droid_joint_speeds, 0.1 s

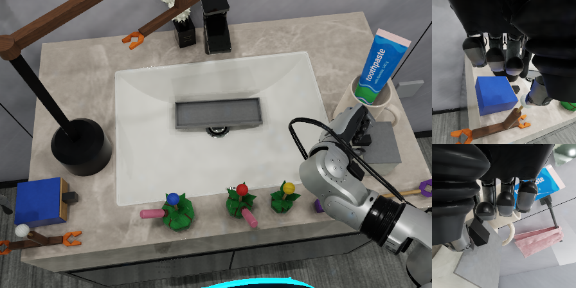R joints -47 -46 55 -1 -94 29 78, 350 -254 76, -3 -78 -62, -100 4 -1, 31, tips -11 -75 149, -12 -121 147, 6 -80 107, 19 -83 99, 33 -86 91. L joints -34 79 -11 69 -28 -68 -78, 235 338 124, -12 -48 -87, 97 -23 -1, 32, tips -7 71 147, -9 118 145, 7 78 106, 19 80 98, 33 85 91. Camera 76 30 669, 44 -4 -90, -8 -100 0

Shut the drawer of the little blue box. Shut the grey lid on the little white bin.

[0.00, 0.00, 0.00, 0.00, 0.00, 0.00, 0.00, 0.56, 0.000, 0.000, 0.000, 0.000, 0.000, 0.000, 0.000, 0.000, 0.000, 0.000, 0.000, 0.000, 0.000, 0.000, 0.000, 0.00, 0.00, 0.00, 0.00, 0.00, 0.00, 0.00, 0.57, 0.000, 0.000, 0.000, 0.000, 0.000, 0.000, 0.000, 0.000, 0.000, 0.000, 0.000, 0.000, 0.000, 0.000, 0.000]
